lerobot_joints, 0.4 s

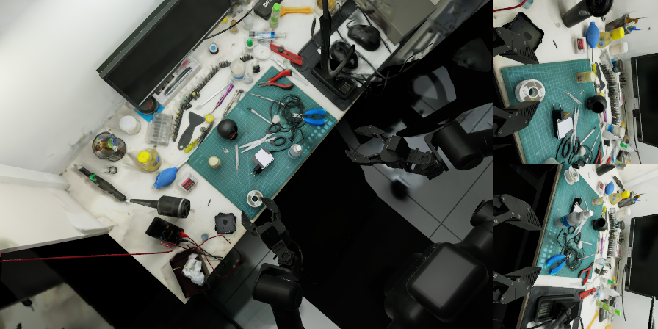R joints -150 -108 158 -152 -101 36 -49, 391 -222 135, 72 20 -66, 26 -96 0, 69. L joints -12 31 -10 -129 78 69 52, 495 142 68, 73 -16 -66, -22 -98 0, 69. Camera 513 160 1434, 7 -8 -99, -75 -66 0
{"right_j1.pos": -149.7, "right_j2.pos": -108.4, "right_j3.pos": 157.7, "right_j4.pos": -152.1, "right_j5.pos": -100.9, "right_j6.pos": 36.0, "right_j7.pos": -48.6, "right_grip.pos": 64, "left_j1.pos": -12.1, "left_j2.pos": 31.0, "left_j3.pos": -9.6, "left_j4.pos": -129.0, "left_j5.pos": 77.6, "left_j6.pos": 69.5, "left_j7.pos": 51.8, "left_grip.pos": 64}

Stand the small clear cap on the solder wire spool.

{"right_j1.pos": -149.7, "right_j2.pos": -108.4, "right_j3.pos": 157.7, "right_j4.pos": -152.1, "right_j5.pos": -100.9, "right_j6.pos": 36.0, "right_j7.pos": -48.6, "right_grip.pos": 65, "left_j1.pos": -3.6, "left_j2.pos": 40.7, "left_j3.pos": 0.7, "left_j4.pos": -133.3, "left_j5.pos": 78.7, "left_j6.pos": 65.8, "left_j7.pos": 41.9, "left_grip.pos": 64}
